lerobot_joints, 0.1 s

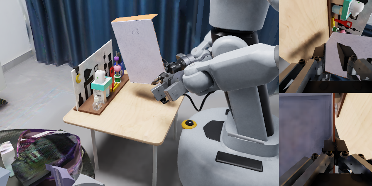R joints -72 60 -15 76 107 -8 -29, 339 -8 109, 66 72 -24, -25 -9 -96, 2. L joints 111 -58 -25 -113 -116 15 -4, 261 145 184, 68 -53 -50, 57 -4 82, 23. Camera -54 1102 756, 32 -80 -51, -93 -36 -1
{"right_j1.pos": -71.8, "right_j2.pos": 59.9, "right_j3.pos": -14.5, "right_j4.pos": 75.8, "right_j5.pos": 107.1, "right_j6.pos": -8.3, "right_j7.pos": -29.1, "right_grip.pos": 2, "left_j1.pos": 110.8, "left_j2.pos": -57.6, "left_j3.pos": -25.4, "left_j4.pos": -113.3, "left_j5.pos": -116.1, "left_j6.pos": 15.3, "left_j7.pos": -4.5, "left_grip.pos": 24}

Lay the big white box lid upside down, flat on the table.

{"right_j1.pos": -71.2, "right_j2.pos": 63.1, "right_j3.pos": -14.2, "right_j4.pos": 71.1, "right_j5.pos": 109.8, "right_j6.pos": -11.4, "right_j7.pos": -36.0, "right_grip.pos": 0, "left_j1.pos": 110.9, "left_j2.pos": -58.4, "left_j3.pos": -22.1, "left_j4.pos": -108.6, "left_j5.pos": -108.1, "left_j6.pos": 17.5, "left_j7.pos": 7.6, "left_grip.pos": 23}
